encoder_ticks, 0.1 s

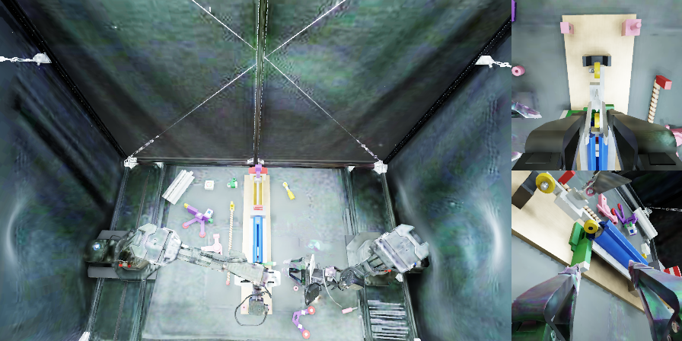R joints 32 7 67 50 -64 -67, -50 -125 96, 20 93 -32, 62 13 77, 48. L joints -12 28 -18 2 78 76, -90 -12 116, 3 -3 -100, 0 100 -3, 21. Camera -208 17 1216, 45 -1 -89, 2 -100 2
2412,2130,2808,2612,1322,1290,48,1907,2363,1841,2068,2938,2914,21

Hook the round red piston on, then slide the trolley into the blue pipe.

2412,2130,2808,2612,1322,1290,48,1925,2357,1856,2066,2930,2932,0
